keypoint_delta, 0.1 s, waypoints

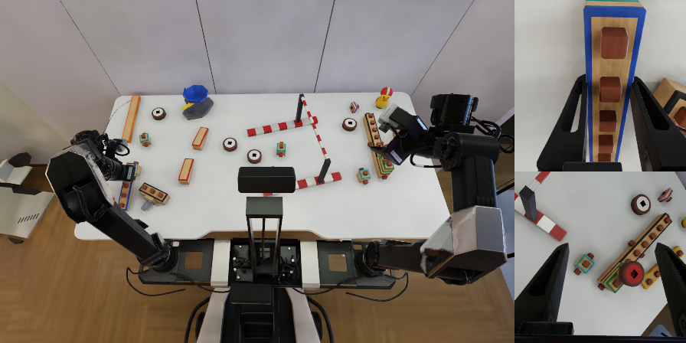R 303 580 405, -31 71 63, 64 -34 69, 68. L -445 817 419, 1 97 25, 100 1 -9, 31. Camera 859, -2 88 47, 100 2 0

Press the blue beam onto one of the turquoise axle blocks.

R500500500497500497502497503 L499500504469499507531499501
